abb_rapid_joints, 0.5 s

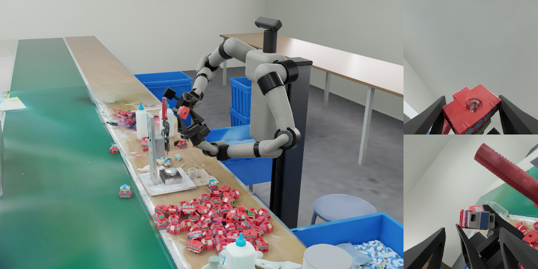R joints -26 66 -60 -132 99 -11 -28, 389 14 334, 47 86 21, 56 -10 -82, 55. L joints 3 39 -45 -111 99 -55 -72, 406 92 330, 39 -21 90, -91 -20 35, 55. Camera 940 1687 853, -33 -88 -34, -93 36 0
T_ROB_R: MoveAbsJ [-26.0,66.1,-60.4,-132.3,98.7,-11.5,-27.7], vmax, fine, tool0;
T_ROB_R: g_MoveTo 55.5;
T_ROB_L: MoveAbsJ [2.9,39.1,-45.1,-111.5,98.6,-54.8,-71.7], vmax, fine, tool0;
T_ROB_L: g_MoveTo 54.5;

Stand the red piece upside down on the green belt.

T_ROB_R: MoveAbsJ [-26.2,65.7,-60.1,-132.6,103.2,-10.6,-29.0], vmax, fine, tool0;
T_ROB_R: g_MoveTo 55.2;
T_ROB_L: MoveAbsJ [4.6,34.1,-44.4,-113.6,101.7,-54.1,-74.3], vmax, fine, tool0;
T_ROB_L: g_MoveTo 13.0;
